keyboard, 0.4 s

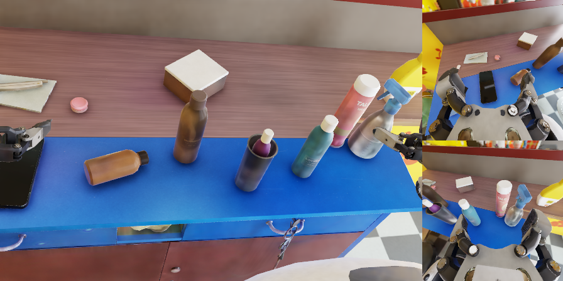R 458 508 534, -42 24 88, 90 -1 43, 120. L -210 502 426, 12 28 95, 99 -1 -13, 120. Camera 1588, 15 75 64, 98 -19 0

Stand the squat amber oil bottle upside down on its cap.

L> d16 f16 w6 k3 e7 j5 x40
